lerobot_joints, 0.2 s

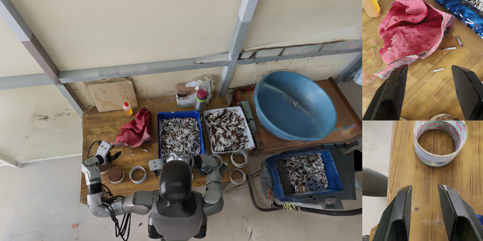R joints -83 -13 48 -21 37 78 41, 164 120 94, -19 60 -78, 96 29 -1, 26. L joints 11 73 50 -1 -39 42 -67, 250 325 143, 68 -45 -57, -54 -84 1, 47. Camera -121 1 1166, 48 1 -88, 5 -100 2
{"right_j1.pos": -82.8, "right_j2.pos": -13.3, "right_j3.pos": 48.2, "right_j4.pos": -21.0, "right_j5.pos": 36.6, "right_j6.pos": 77.9, "right_j7.pos": 41.4, "right_grip.pos": 31, "left_j1.pos": 10.6, "left_j2.pos": 72.7, "left_j3.pos": 49.7, "left_j4.pos": -1.5, "left_j5.pos": -38.9, "left_j6.pos": 42.4, "left_j7.pos": -67.4, "left_grip.pos": 57}

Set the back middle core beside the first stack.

{"right_j1.pos": -74.6, "right_j2.pos": -24.3, "right_j3.pos": 41.5, "right_j4.pos": -30.9, "right_j5.pos": 38.5, "right_j6.pos": 77.3, "right_j7.pos": 41.7, "right_grip.pos": 32, "left_j1.pos": 10.6, "left_j2.pos": 72.7, "left_j3.pos": 49.7, "left_j4.pos": -1.5, "left_j5.pos": -38.9, "left_j6.pos": 42.4, "left_j7.pos": -67.4, "left_grip.pos": 58}
